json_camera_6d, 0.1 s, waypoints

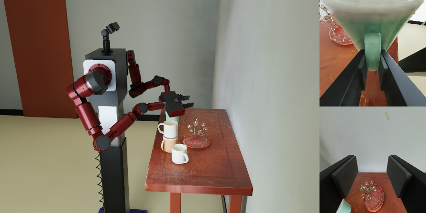R 163 -28 1594, 92 -13 38, 35 72 -60, 44. L 81 53 2087, 11 86 -49, -99 5 -12, 15. Camera 904, 0 -94 -34
{"right": {"position": [0.163, -0.028, 1.594], "rotation": [0.190, -0.686, -0.703, 0.353, 0.715, -0.603], "gripper": 0.044}, "left": {"position": [0.081, 0.053, 2.087], "rotation": [0.079, -0.499, -0.863, -0.991, 0.052, -0.120], "gripper": 0.015}}

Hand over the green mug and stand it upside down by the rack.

{"right": {"position": [0.163, -0.028, 1.594], "rotation": [0.193, -0.687, -0.700, 0.347, 0.715, -0.607], "gripper": 0.044}, "left": {"position": [0.081, 0.077, 2.096], "rotation": [0.081, -0.498, -0.863, -0.991, 0.051, -0.122], "gripper": 0.000}}
